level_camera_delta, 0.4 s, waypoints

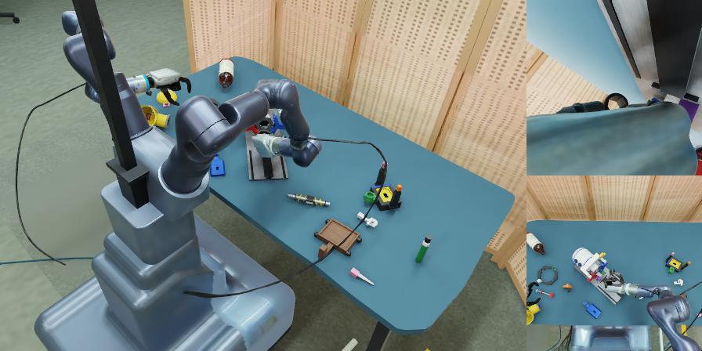R 68 919 1136, 55 47 69, -81 50 30, 26, tips -10 93 117, -27 116 147, -30 77 98, -43 78 81, -58 81 72. L -282 866 1321, 58 82 -5, 57 -35 75, 59, tips -2 83 129, 14 129 150, 17 78 90, 32 83 76, 51 85 69. Camera 994, 1 69 72, 100 -1 0

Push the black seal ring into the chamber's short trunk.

R501505491504531547493t500500500i500499500r500500500 L500500500500500500501t500500500i500500500
